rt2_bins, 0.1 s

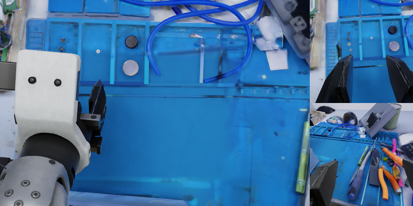R 168 -209 134, 92 27 -28, 26 -96 -4, 80. L 374 95 62, 62 -3 -78, -6 -100 -1, 39. Camera 352 4 497, 1 2 -100, 3 -100 -2

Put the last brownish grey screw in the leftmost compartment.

0 128 128 128 128 128 128 0 127 126 129 128 127 128 128
